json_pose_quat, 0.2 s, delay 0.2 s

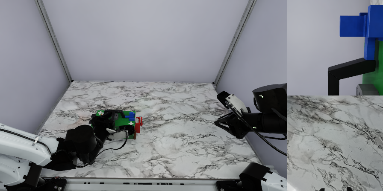R 160 -285 237, 57 43 -70, 60 -80 -1, 21. L 209 122 222, 97 -26 -1, -1 1 -100, 9. Camera -175 -1 643, 76 0 -65, 1 -100 1
{"right": {"position": [0.160, -0.285, 0.237], "rotation": [0.125, -0.875, -0.288, -0.369], "gripper": 0.021}, "left": {"position": [0.209, 0.122, 0.222], "rotation": [0.432, -0.431, 0.565, -0.555], "gripper": 0.009}}

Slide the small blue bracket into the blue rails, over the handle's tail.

{"right": {"rotation": [0.125, -0.875, -0.288, -0.368]}, "left": {"position": [0.209, 0.122, 0.220], "rotation": [0.431, -0.430, 0.565, -0.557], "gripper": 0.000}}
